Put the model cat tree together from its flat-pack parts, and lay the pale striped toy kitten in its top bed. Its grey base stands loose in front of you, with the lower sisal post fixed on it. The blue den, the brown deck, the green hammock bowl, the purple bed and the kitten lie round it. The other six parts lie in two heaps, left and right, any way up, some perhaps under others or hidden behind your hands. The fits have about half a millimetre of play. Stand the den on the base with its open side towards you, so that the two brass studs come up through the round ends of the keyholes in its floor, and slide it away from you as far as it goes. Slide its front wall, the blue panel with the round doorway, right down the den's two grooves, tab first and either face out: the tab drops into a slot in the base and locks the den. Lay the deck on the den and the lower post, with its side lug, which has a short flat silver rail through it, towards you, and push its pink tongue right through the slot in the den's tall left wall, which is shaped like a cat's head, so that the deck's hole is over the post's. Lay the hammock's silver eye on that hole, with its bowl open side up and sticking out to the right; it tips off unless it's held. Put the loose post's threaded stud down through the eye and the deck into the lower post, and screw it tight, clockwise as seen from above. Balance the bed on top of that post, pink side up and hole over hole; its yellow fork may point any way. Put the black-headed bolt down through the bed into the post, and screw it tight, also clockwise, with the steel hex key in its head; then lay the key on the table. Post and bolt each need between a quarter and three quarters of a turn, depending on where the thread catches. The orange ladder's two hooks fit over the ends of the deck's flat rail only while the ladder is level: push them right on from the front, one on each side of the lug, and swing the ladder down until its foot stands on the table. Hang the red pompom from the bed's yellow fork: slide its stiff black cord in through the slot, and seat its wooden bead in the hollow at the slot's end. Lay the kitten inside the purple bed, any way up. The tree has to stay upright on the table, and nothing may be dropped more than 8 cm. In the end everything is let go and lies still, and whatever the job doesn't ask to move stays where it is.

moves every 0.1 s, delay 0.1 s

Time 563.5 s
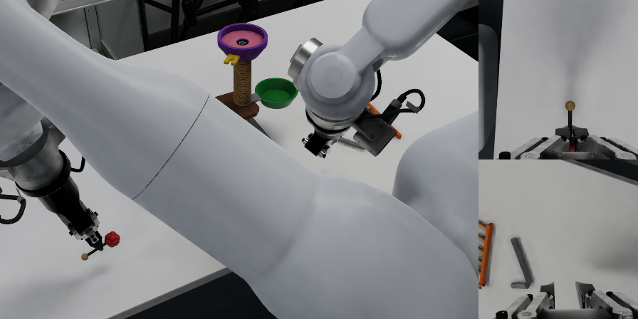C541 R535692468507586550427539443026e594572461 L450693417522596520438498579003e456552349

R470495458491524519514
R471497456490524518500
R475497462491521516500e494505500
R478498468492518514500e494502499
R484498477495512510500
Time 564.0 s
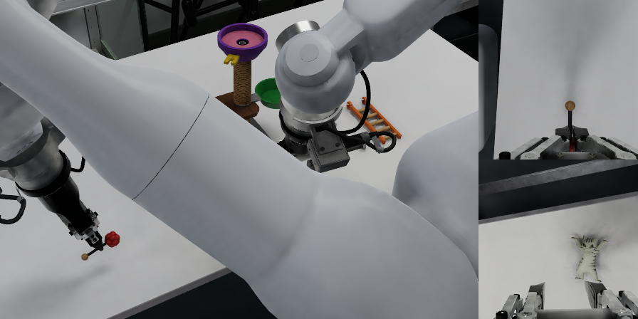C541 R521690448497594535403506476040e591575461 L450693417522596520438498579003e456552349

R489499482497508506500
R495500489498504503500
R498500495
hold
hold
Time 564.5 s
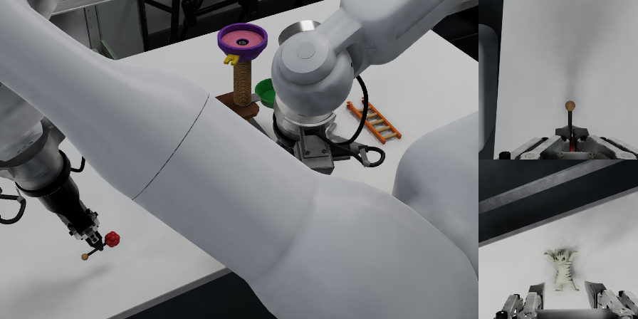C541 R517690443494594533401500483040e590577461 L450693417522596520438498579003e456552349

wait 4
R500515504500496500500
R499529507500493500500
R503527506500495499500
R501521507
R498521509
R500518508
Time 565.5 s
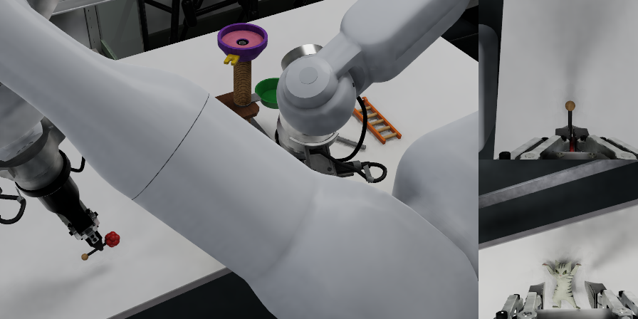C541 R517702446491594532403499476040e590582463 L450693417522596520438498579003e456552349

R499510505e501513503
R499503502500499499460e502510503
R500501501500500499460
R500500502500500500471
R500500502500500500484
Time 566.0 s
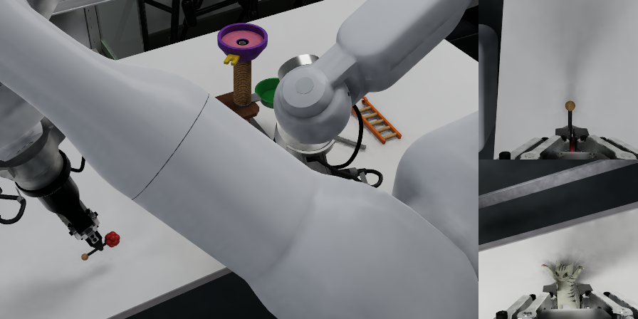C541 R517704447492594532403500476017e590585464 L450693417522596520438498579003e456552349

R500500501500500500484
R500500501500500500484
R500495501
R499490501
R499477500
R500467500
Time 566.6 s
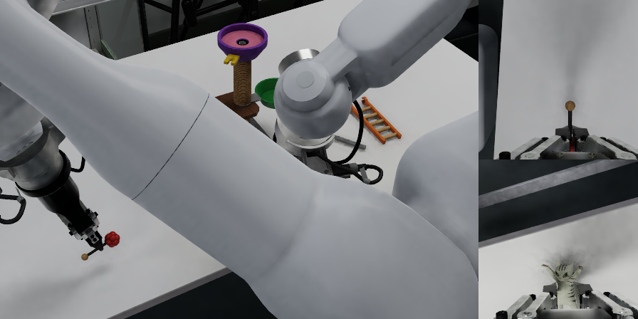C541 R517700447492595531403500476017e591584464 L450693417522596520438498579003e456552349

R499476501
R499491501
hold
hold
hold
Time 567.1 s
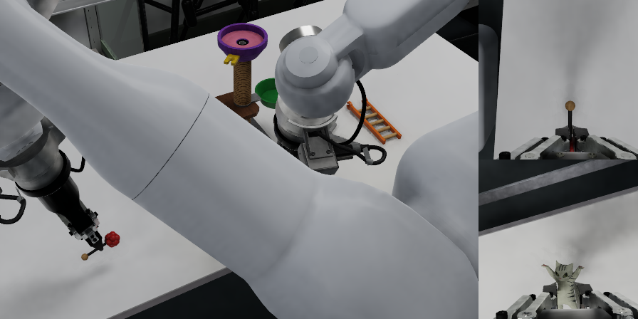C541 R517694447491594532403499476017e594579463 L450693417522596520438498579003e455553346

hold
R499495502501498500490 L504497504506494496498
R498489504502496501490 L507494509511489492498
R496482507503495502490 L512491512516482486498
R495478507503494503490 L514489516519478484498
R494476508503493503490 L515489515519475482498
R495477508503493503490 L517487516517475480498e484534445
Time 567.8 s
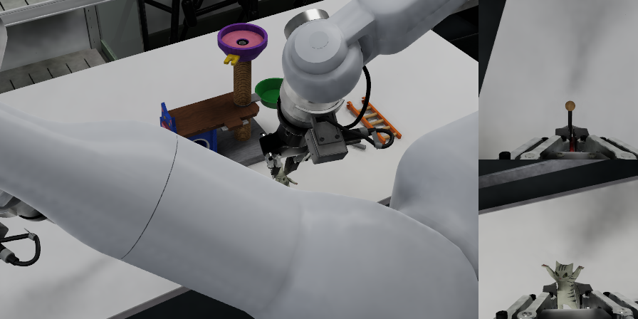C541 R516686450486593535406498467017e597574462 L455688425529579554415496553003e449560329

R494477508503493503490e512481495 L518487516513474479498e488534454
R494477507503492503490e512481495 L517486518510474478498
R495476508504493503490 L519487518506475476498
R496477508504493503490 L517488517503475475498
R495477507503493503490 L518488517500477474498
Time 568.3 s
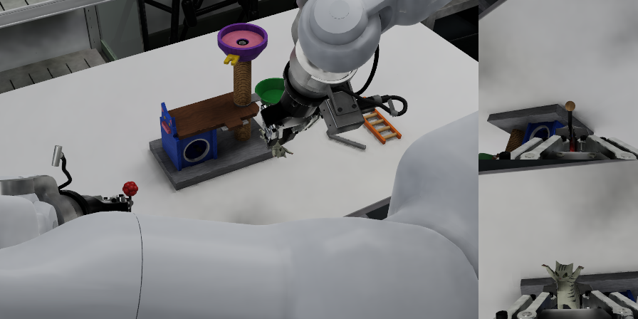C541 R513674454477590538411496454017e604567460 L463681435524558578405529509003e444574311

R494477507503493503490 L518488516499478473498
R494476507503493503490 L517488517498480471498
R495476507503493503490 L518488516496482470498
R494476508504493503490 L516488517495484470498
R494477507504493503490 L517488517495485469498
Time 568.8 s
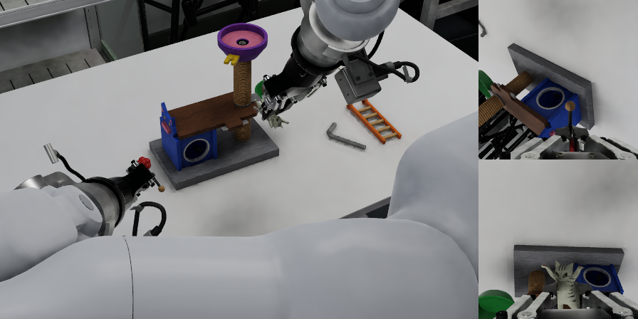C541 R511663459469586539418496443017e613563459 L471674444523550583436572474003e442580310

R494477507503493503490 L516489517496487469498e496511506
R495476507503493503490e518501500 L516489517496488469498e496512507
R494476508503493503490e518502500 L513489517496487468498
R495477507503493503490 L513489517496488467498
R494476508503493503490 L514489517496489467498
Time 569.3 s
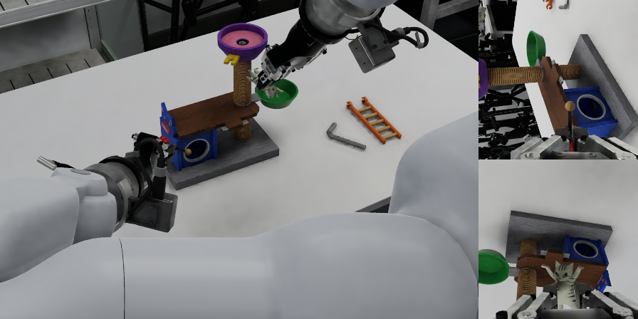C541 R508651463460583539426496433017e621561458 L479667452531541586496591459003e440585314

R494476508503493503490 L513490517496489468498
R494476509503493503490 L514490517496489468498
R495475509503494503490 L515490517495490467498
R494475509503494504490 L515489517495490467498e497513511
R494475509503493504490 L515489518495491468498e497515511
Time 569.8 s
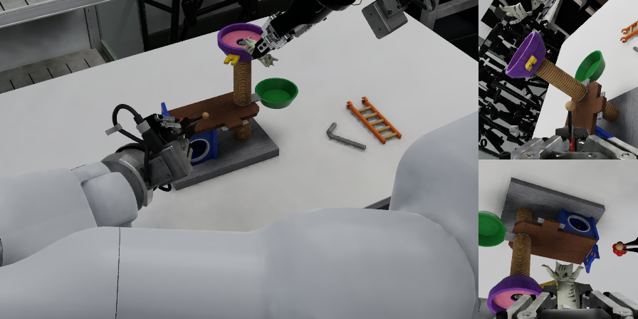C541 R506640466451579538436497424017e629560456 L485660461534528590556571457003e439588321

R495476510503494503490 L517489517494492467498
R494475510504494503490 L517489517494493467498
R494475509504493503490e511506500 L516488517493493467498
R495475509503493503490e512506500 L516489518493494466498
R495479508502495503490 L516490519495496473498
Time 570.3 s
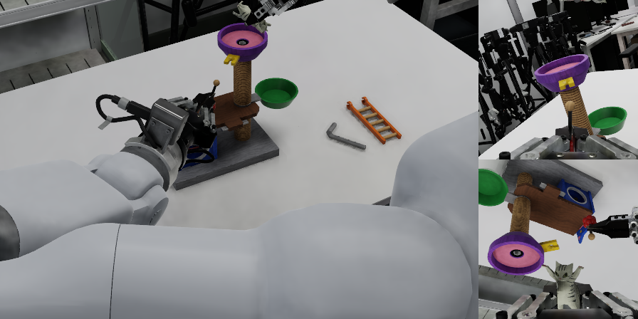C541 R504628470443574535446499416017e635561455 L492654470535518592591518462003e438593327

R496481508502496503490 L513494519496497481498
R497486505502496502490 L509496515498498490498e500509512
R498489505 L505499511e500508508
R498494502e501494497 L501502506
R498496502e501494497 L500501503
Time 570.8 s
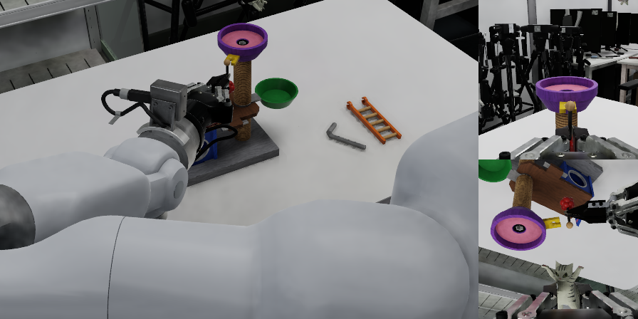C541 R502622472440572534451500413017e638562455 L496652476535515593593501465003e438596333

hold
hold
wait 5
L500500503499501501498
L501500505497501501498
L501498504
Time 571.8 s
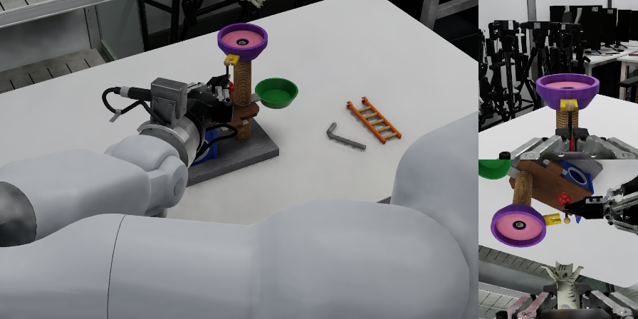C541 R502622473439572534451500413017e637561454 L495654477535518592593501464003e438596334

L501497502
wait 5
L501498500
hold
hold
hold
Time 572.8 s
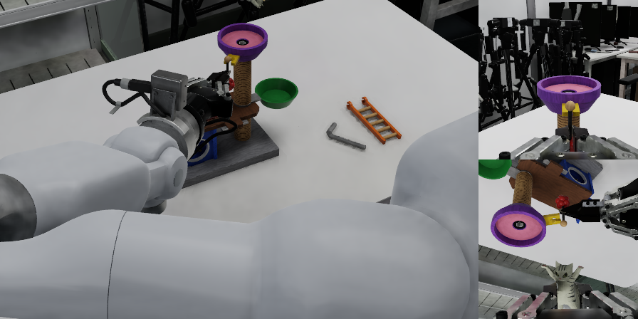C541 R502622473439572534451500413017e637561454 L496652478535518592593501464003e438595335

hold
L501500501
L502500504
L502500505
L501501506
L501501503
hold
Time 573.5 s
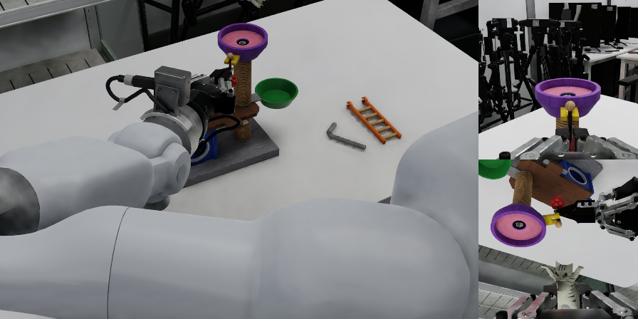C541 R502622473439572534451500413017e637561454 L497652480535518592593501464003e438595337

hold
hold
L501502503499500501498
L502502505498500501498
L502502504
L501502502
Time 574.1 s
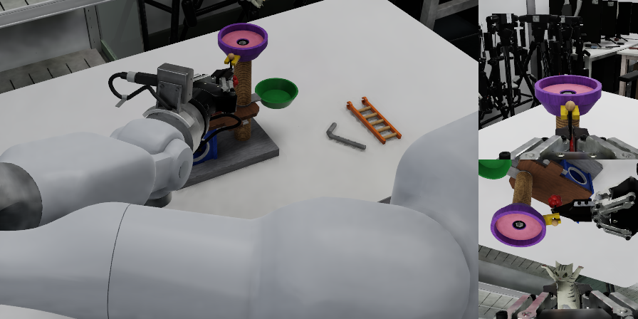C541 R502622473439572534451500413017e637561454 L497653481535520592593501464003e438595338

L500503501500500501520
L500502500500500501520
L500501500500500500516
L499501500500500500505
hold
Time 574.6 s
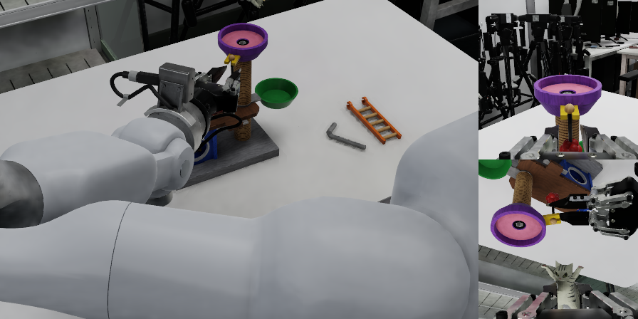C541 R502622473439572534451500413017e636560454 L497653481535520592593501464021e438595338

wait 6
R500506506497507498490 L500500498
R500512511493515495490 L499499497
R500518518490523492490 L499499495
R500519524488528491490 L499498493
R499521527488530491490 L499497493
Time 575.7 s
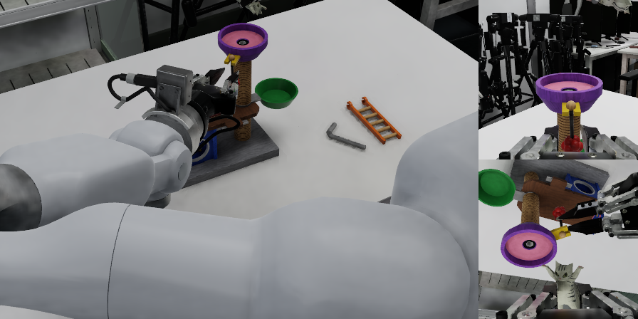C541 R503629477459582539427495432017e623556454 L496654479535520592593501464021e438595336

R499521528488531491490 L498497493
R500523527487531490490 L497496488
R499522528487531491490 L495496483
R499521520492520495490 L495495482
R499520512496509498490 L496496483
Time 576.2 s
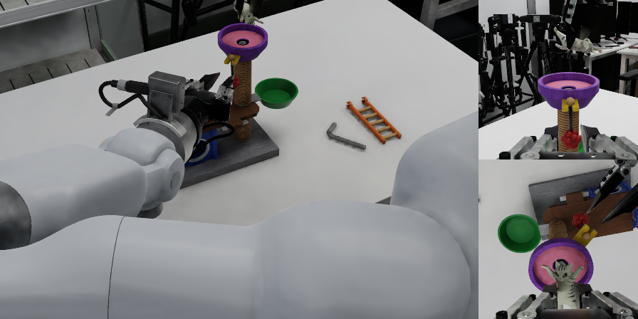C541 R502640488490594533403498476017e599554453 L494652473535520592593501464021e438594330

R502516504498503499490e491498497 L497496487
R501513500e494494494 L498497491
R501504501 L500498495
R501502498 L501499498
R501501498
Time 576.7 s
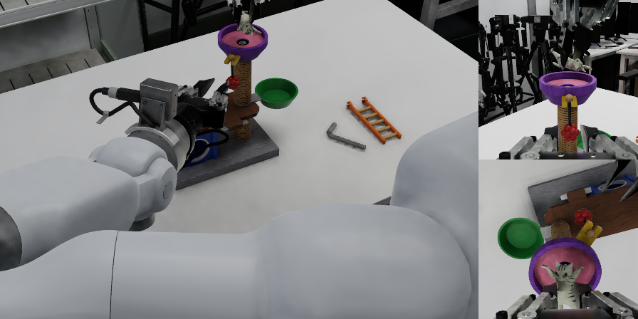C541 R503645489492594532402499479017e596555453 L493651470535520592593501464021e438594325

R501501498
hold
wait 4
R499504500
R499507500
R499509501
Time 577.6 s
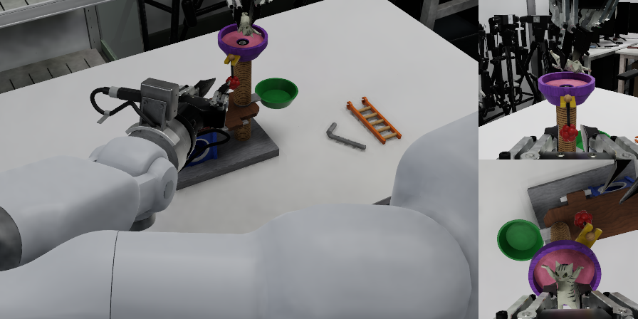C541 R503646489492594532402498479017e595555453 L493651469535520592593501464021e438594325

R499509500500500499490
R498509500e493498497
R498508500e493498497
R499504502
R499501501501501500514
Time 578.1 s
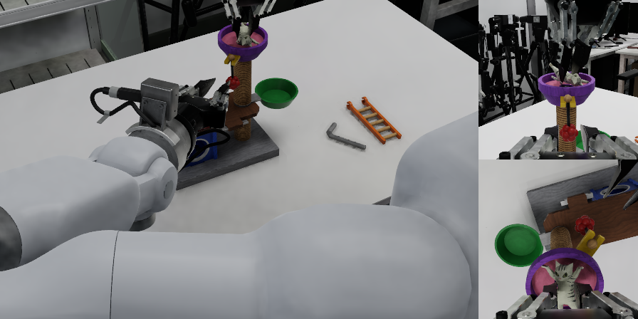C541 R502650489493595531402499479017e594555452 L493651469535520592593501464021e438594325

R499500501501501500513
R499500500500500500511
hold
hold
hold
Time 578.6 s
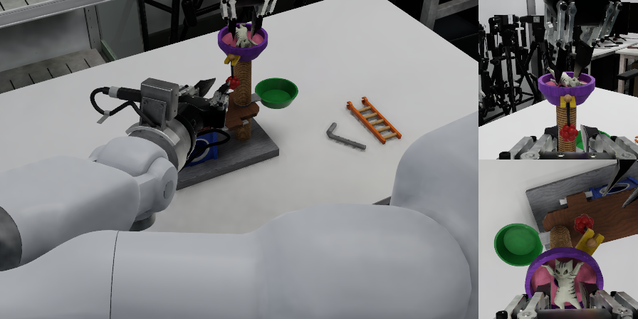C541 R502650489493595532402499480028e594554452 L493651469535520592593501464021e438594325

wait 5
R500497498
R501493497
R502480493
R503470490
R508471492499511505500
R515479496497523510500
R521490500496528513500
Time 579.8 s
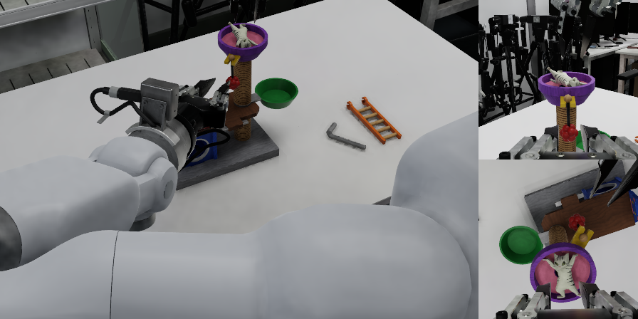C541 R505639485491595531400492497028e599551450 L493651469535520592593501464021e438594325

R522497501496528514500e531493500
R524504501495528513529e532496501
R527507503495529513529
R529511504495530513520
R530514503495529513505
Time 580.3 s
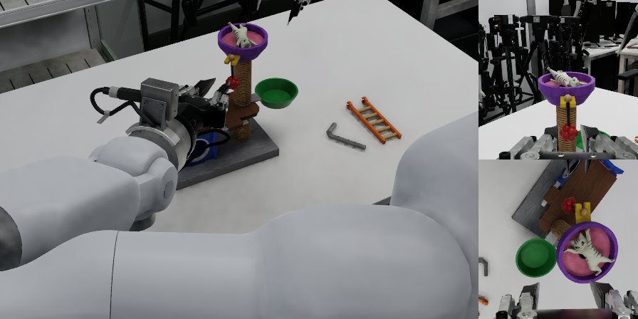C541 R515640488483594530419469550055e615549450 L493651469535520592593501464021e438594325

R531519502496529513500
R533522501495529513500
R534526500495528513500
R541524509497532513500e507452458
R546531509496534513500e513474472
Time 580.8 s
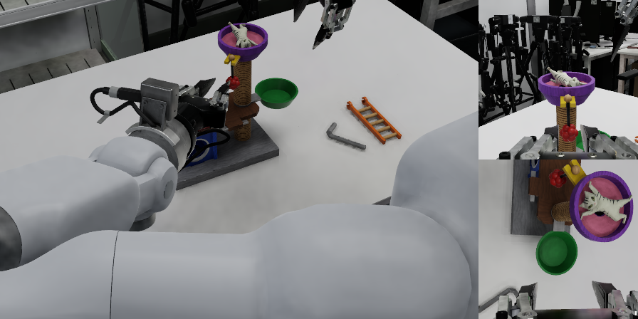C541 R527649489475591532463460584056e629546446 L493651469535520592593501464021e438594325

R546534507495533512500
R541537503495530512500
R536538501495529513500e528519508
R535541498494529512500e520516506
R534539500494529512500
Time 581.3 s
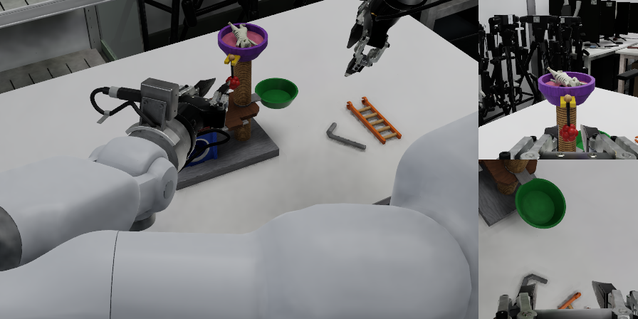C541 R546665495473587541526466590056e640548444 L493651469535520592593501464021e438594325

R531540500494529513500
R529541499494529513500e516524511
R526541498494529513500e513526511
R525539499494529513500
R521535498494525511500
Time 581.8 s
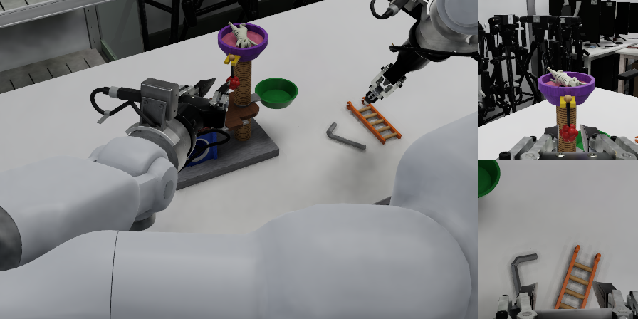C541 R559684498475584547575487564056e648559449 L493651469535520592593501464021e438594325

R517529498495522510500
R511520499497516507500
R508515497498510504500
R503507498499505502500e506511502
R502503498e506508500
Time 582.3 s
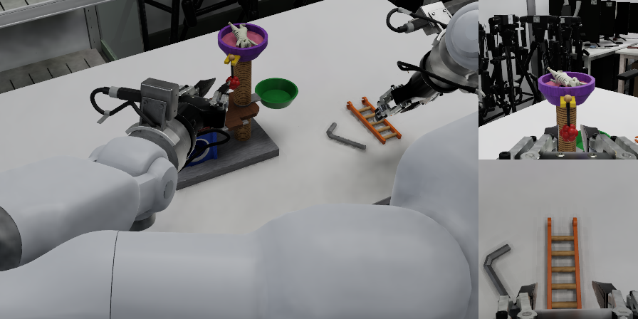C541 R565693499478584549590499543056e651569452 L493651469535520592593501464021e438594325

hold
hold
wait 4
R494505512
R487509525
R486508531
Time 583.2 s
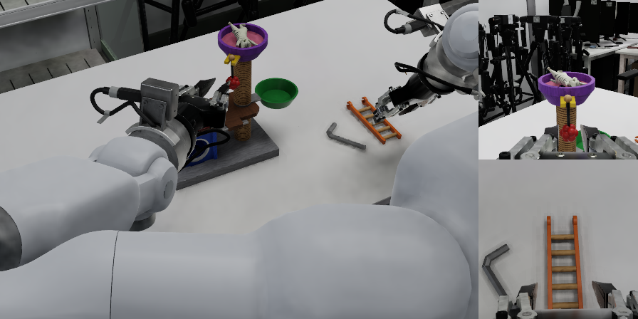C541 R563695502477584549590499543056e650571454 L493651469535520592593501464021e438594325

R490513525e486511511
R492519519e487515511
R496515510
R497506507
R497503505
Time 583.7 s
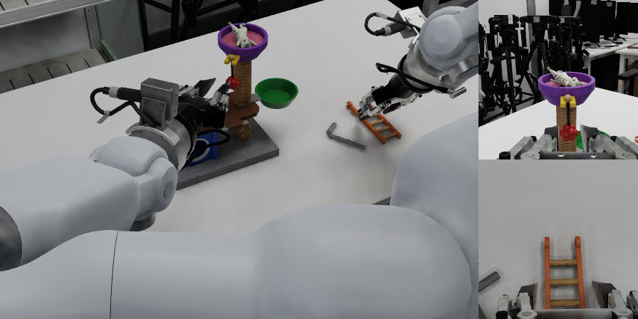C541 R560701510478584549590499543056e643575458 L493651469535520592593501464021e438594325

R498502503501500501460
R498500502501500501460
R499500501500500500460
R499500500499500500463
R499500500500500500463
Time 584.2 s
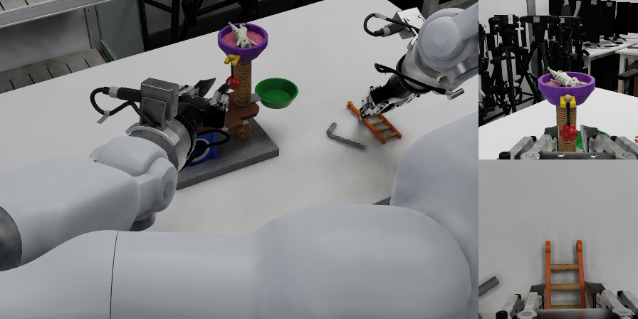C541 R559701511478584549590499543038e643575459 L493651469535520592593501464021e438594325

R499500500500500500463
R499496500
R500491499
R499477500
R500467500
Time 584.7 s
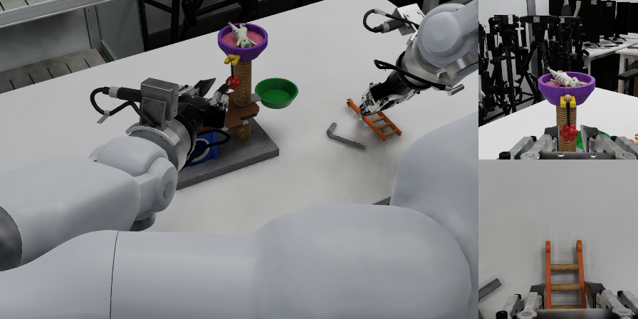C541 R560698511478584549590499543038e644574458 L493651469535520592593501464021e438594325

R498476501e514495492
R498491500e508501497
hold
hold
hold
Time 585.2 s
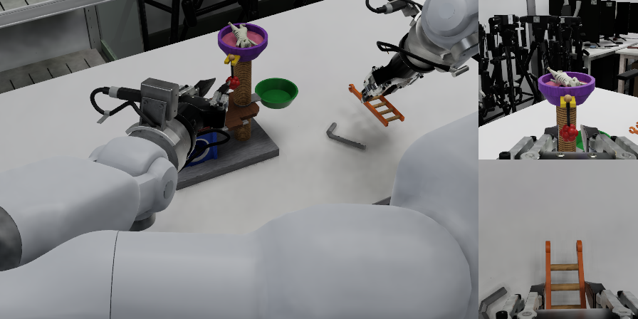C541 R559692511478584549590499543038e647571455 L493651469535520592593501464021e438594324

R493490492 L498505497499502500500
R486480486 L496510495499503500500
R472468476500498501490 L491516493498504501500
R467465470 L491520491498506501500
R462467465e484493504 L488521491498507501500
R460471464500498500490e479499507 L487522491498507501500
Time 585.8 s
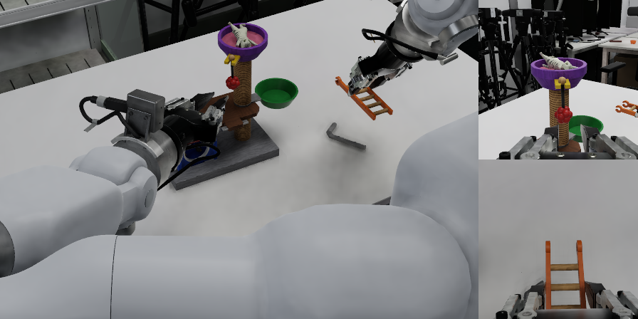C541 R548678499478584549590499543038e642567456 L492658465545522587589501454021e438595323

R458479460 L487521491498506502500
R457483460 L488522491498506502500
R458490459499499499490e461510514 L489521491498506501500
R457494459e460521517 L489522491498506501500e499509502
R456503458 L490522491498507501500e499510503
